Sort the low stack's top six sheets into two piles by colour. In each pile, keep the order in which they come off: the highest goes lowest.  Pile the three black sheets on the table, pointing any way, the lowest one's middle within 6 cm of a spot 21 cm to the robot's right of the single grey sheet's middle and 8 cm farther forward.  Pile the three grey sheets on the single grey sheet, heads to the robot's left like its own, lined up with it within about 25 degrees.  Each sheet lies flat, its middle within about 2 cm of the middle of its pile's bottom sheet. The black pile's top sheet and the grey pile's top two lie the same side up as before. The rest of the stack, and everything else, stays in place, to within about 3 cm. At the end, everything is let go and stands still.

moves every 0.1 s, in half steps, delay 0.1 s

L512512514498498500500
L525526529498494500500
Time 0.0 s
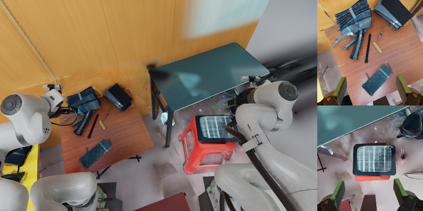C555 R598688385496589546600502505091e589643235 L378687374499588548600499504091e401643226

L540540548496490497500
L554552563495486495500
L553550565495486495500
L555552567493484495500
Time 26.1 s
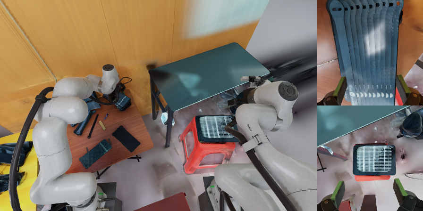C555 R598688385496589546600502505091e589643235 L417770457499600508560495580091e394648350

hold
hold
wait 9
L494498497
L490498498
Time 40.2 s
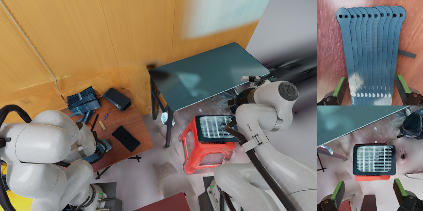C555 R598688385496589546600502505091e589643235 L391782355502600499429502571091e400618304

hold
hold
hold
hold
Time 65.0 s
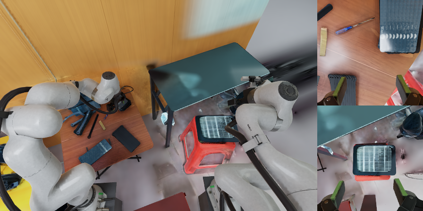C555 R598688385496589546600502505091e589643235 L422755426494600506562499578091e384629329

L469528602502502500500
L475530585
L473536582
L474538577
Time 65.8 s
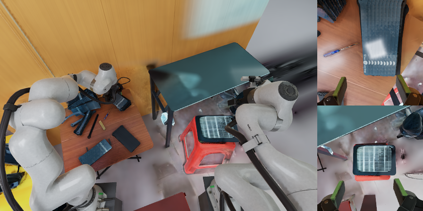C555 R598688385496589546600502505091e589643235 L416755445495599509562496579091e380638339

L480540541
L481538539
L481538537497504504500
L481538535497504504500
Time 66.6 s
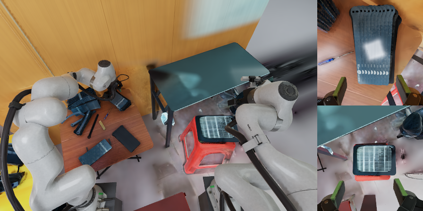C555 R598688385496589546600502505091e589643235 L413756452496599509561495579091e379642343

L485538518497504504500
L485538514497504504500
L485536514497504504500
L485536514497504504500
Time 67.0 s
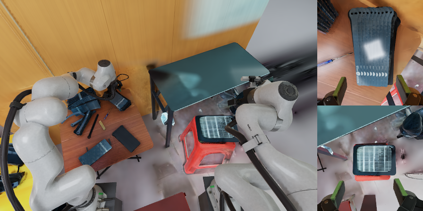C555 R598688385496589546600502505091e589643235 L413757452495599509562496579091e378643344

L490532512
L494524509e507514516
L499512506
hold
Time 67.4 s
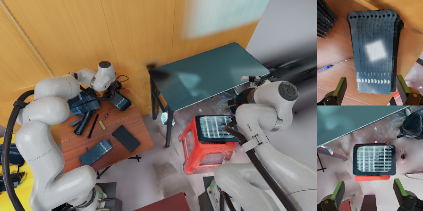C555 R598688385496589546600502505091e589643235 L411762454494600508563498578091e379645346

L504492501
L502490498
L499494496
L499496494
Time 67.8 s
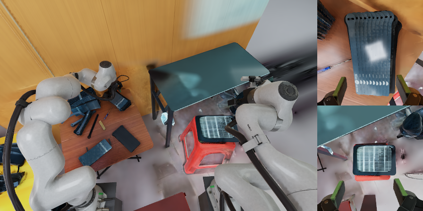C555 R598688385496589546600502505091e589643235 L412761455494599509563497577091e379646347

L499496492
L499496492
L499496494
L497496493
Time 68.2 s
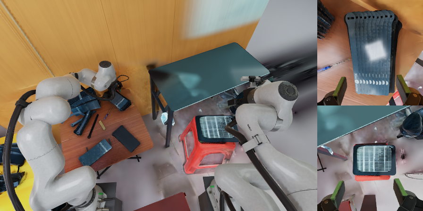C555 R598688385496589546600502505091e589643235 L412761455495600508563497578091e379646347

L497496493
L499498494
L499500494
L499502496
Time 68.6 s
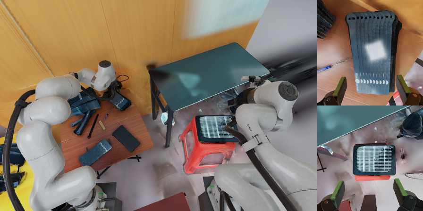C555 R598688385496589546600502505091e589643235 L412760454494600508563497578091e379645346

L500502498
hold
hold
hold
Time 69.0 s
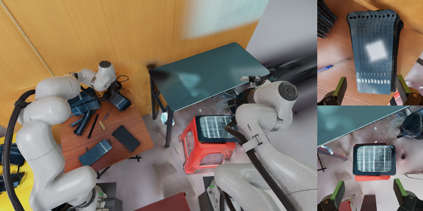C555 R598688385496589546600502505091e589643235 L412761454494600508563498578091e379645346

hold
L508518501499502496500
L514534501497504491500
L514536501497504491500
L516544503497504491500
L515546507497504491500
L515546509497504491500
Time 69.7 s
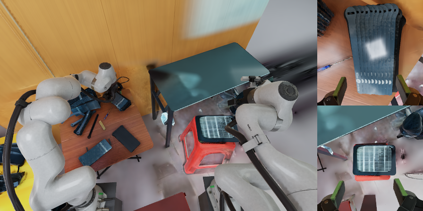C555 R598688385496589546600502505091e589643235 L413765452497600507564497577091e379646347

L512540510499502492500
L510536514499502494500
L509532516
L507532516
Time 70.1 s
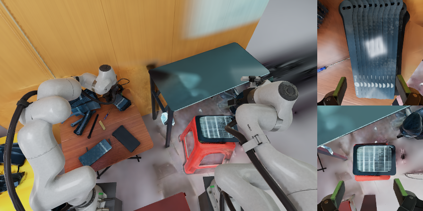C555 R598688385496589546600502505091e589643235 L414769452499600506564496576091e378648349

L509528518
L509526520
L509524520
L507520519
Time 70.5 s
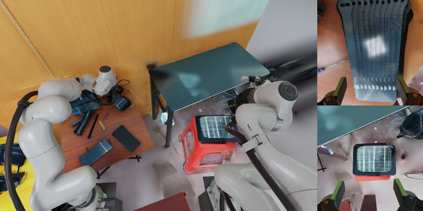C555 R598688385496589546600502505091e589643235 L414771452500600505564496576091e378649349

L506518521
L506516521
L506514521
L506514521
L506514521
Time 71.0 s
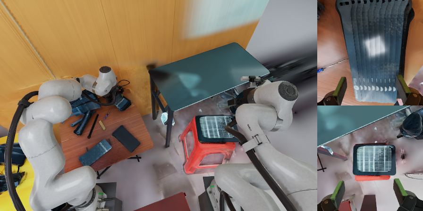C555 R598688385496589546600502505091e589643235 L414771452500600505564496576091e378650350

L505514519
L501512514
L499508508
L497502504
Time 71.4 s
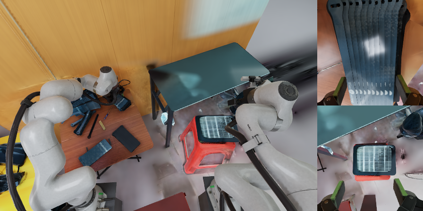C555 R598688385496589546600502505091e589643235 L415774454501600506565495576091e378652351

L498496500
L498494498
L499494496
L499496494
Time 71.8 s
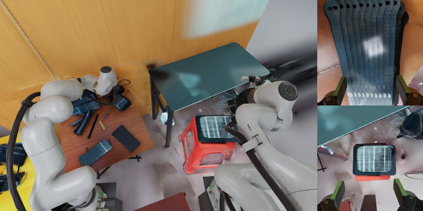C555 R598688385496589546600502505091e589643235 L415774455500600506565495576091e377653352

L499496494
L499496494
L497496493
L497496493
L499496494
L499496496
L499496496
L499496496
L494496497
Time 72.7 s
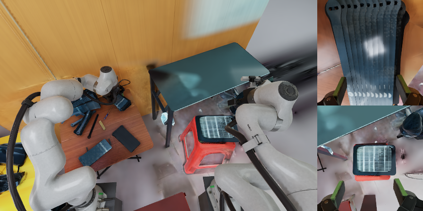C555 R598688385496589546600502505091e589643235 L415773455500600506565495576091e378653352

L491498496500498500500
L486500498
L482502497500496500500
L476502498
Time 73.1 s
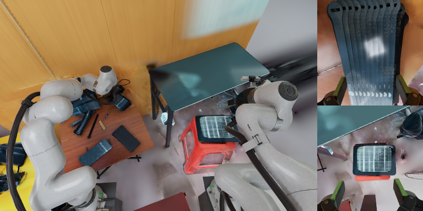C555 R598688385496589546600502505091e589643235 L414773455500600506565496576091e377653352

L474502497500494500500
L474502497
L474502497
L480504496
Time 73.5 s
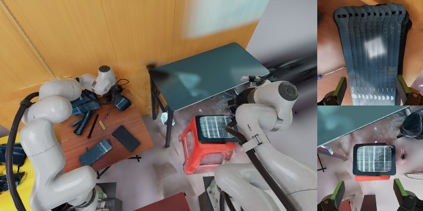C555 R598688385496589546600502505091e589643235 L411773455499600506564496577091e377652351

L485506495
L489510492498496498500
L494514491
L494518489
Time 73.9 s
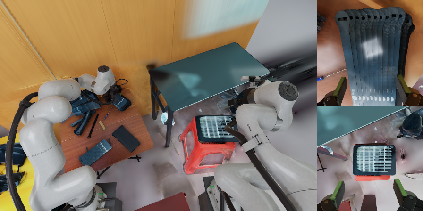C555 R598688385496589546600502505091e589643235 L410773455499600506563496577091e376652351

L496520489
L497516493
L496514497
L498510500
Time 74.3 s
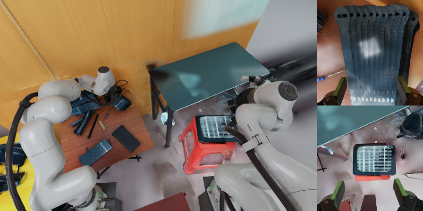C555 R598688385496589546600502505091e589643235 L410774454499600505563497577091e376653351

L498510500
L498510500
L498510500
L498510500
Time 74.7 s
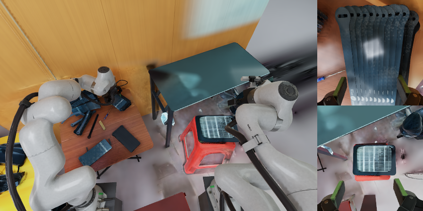C555 R598688385496589546600502505091e589643235 L410774454499600505563497577091e376653351

L498510500
L498508500
L498506500
L496506499
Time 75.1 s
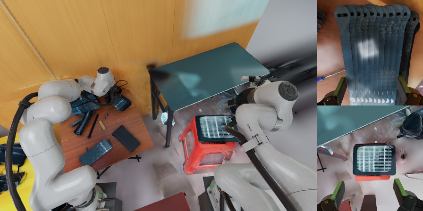C555 R598688385496589546600502505091e589643235 L410775454500600506562495578091e376653351

L496506499
L496506499
L498504500
L498504500
L498504500
L498504500
L498504500
L498504500
L498504500
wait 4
L498502500498502500486
